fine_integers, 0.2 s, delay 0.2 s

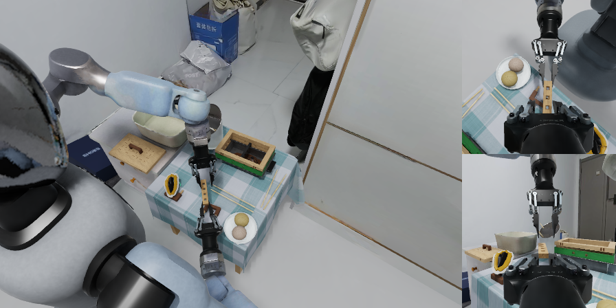R 341 -57 117, 77 64 0, 64 -77 0, 19. L 386 -31 154, -26 -24 -94, -67 74 0, 35. Camera -26 -387 1001, 53 33 -78, 52 -86 0
34140,-5657,11674,-18243,-6542,-18165,1950,38609,-3131,15444,9993,-26169,1877,3540

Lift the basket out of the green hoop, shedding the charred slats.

34176,-5718,11577,-18272,-5129,-17180,0,44426,-3049,15184,13008,-24379,3073,3560
